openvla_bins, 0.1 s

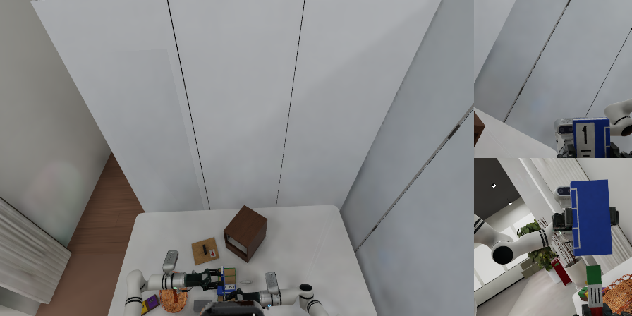R -44 575 972, -100 6 -1, -3 -29 96, 15. L -65 469 939, 100 -5 0, 1 28 -96, 41. Camera 1271, -3 -69 -72

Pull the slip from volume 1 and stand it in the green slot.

128 129 128 128 128 128 9 128 128 128 128 128 128 123
